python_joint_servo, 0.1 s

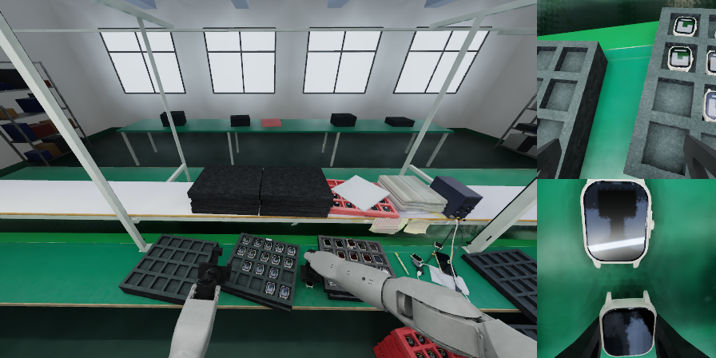R joints -48 -24 87 52 -122 -34 -47, 602 -155 23, 6 -6 -100, -16 -99 5, 38. L joints -6 8 0 -96 -1 40 -1, 589 292 191, 76 10 -64, 0 -99 -16, 89. Torso joints -87. Base. Camera 151 58 955, 84 0 -55, 0 -100 0
right.servo_j([-0.838, -0.417, 1.526, 0.914, -2.135, -0.589, -0.819])
right.gripper.move(0.038)
left.servo_j([-0.112, 0.141, 0.002, -1.682, -0.018, 0.701, -0.013])
left.gripper.move(0.089)
torso.move(-0.087)
base.move(0.000, 0.000, 0.000)

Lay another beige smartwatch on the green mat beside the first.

right.servo_j([-0.837, -0.412, 1.526, 0.906, -2.134, -0.590, -0.818])
right.gripper.move(0.057)
